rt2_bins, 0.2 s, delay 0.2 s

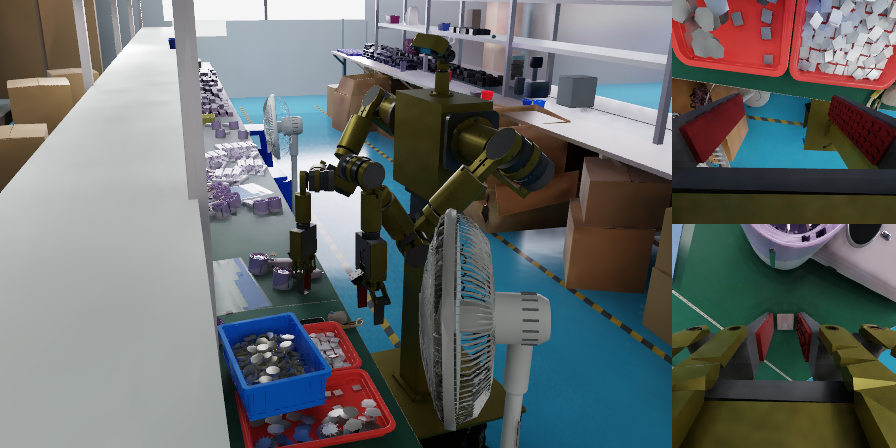R 424 -49 24, 1 0 -100, -77 -63 -1, 27. L 409 442 168, 0 2 -100, 2 -100 -2, 83. Camera 949 1676 891, -32 -88 -34, -94 34 0

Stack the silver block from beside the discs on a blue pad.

0 128 129 127 128 128 128 175 128 128 128 128 128 128 0
